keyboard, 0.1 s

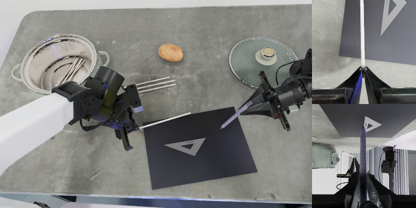R 190 585 305, -89 44 -15, 16 -1 -99, 9. L -98 626 284, 39 91 11, 29 -1 -96, 3. Camera 720, -6 87 49, 100 7 0

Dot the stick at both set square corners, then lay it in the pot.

R> x9 L> a11 r9 w4 q2 x3
